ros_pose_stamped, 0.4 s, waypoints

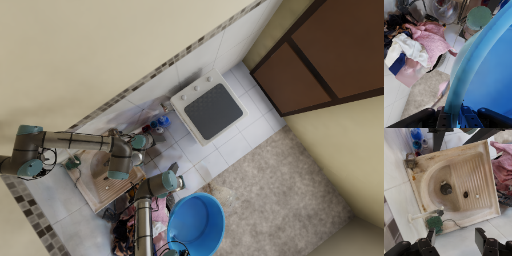R 420 -288 586, 19 13 -97, 8 99 15, 62. L -74 512 585, 13 9 -99, -85 -51 -16, 9. Camera -420 -67 1495, -3 -5 -100, -90 43 1
right_pose: {position: {x: 0.4204, y: -0.2882, z: 0.5857}, orientation: {x: 0.046, y: 0.992, z: 0.070, w: 0.094}}
right_gripper: {position: 0.0622}
left_pose: {position: {x: -0.0739, y: 0.5118, z: 0.5851}, orientation: {x: -0.868, y: 0.491, z: -0.035, w: 0.071}}
left_gripper: {position: 0.0094}

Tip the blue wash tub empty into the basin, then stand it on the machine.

right_pose: {position: {x: 0.4203, y: -0.2881, z: 0.5856}, orientation: {x: 0.045, y: 0.992, z: 0.070, w: 0.094}}
right_gripper: {position: 0.0619}
left_pose: {position: {x: -0.2511, y: 0.4602, z: 0.5445}, orientation: {x: -0.947, y: 0.320, z: 0.015, w: -0.010}}
left_gripper: {position: 0.0000}
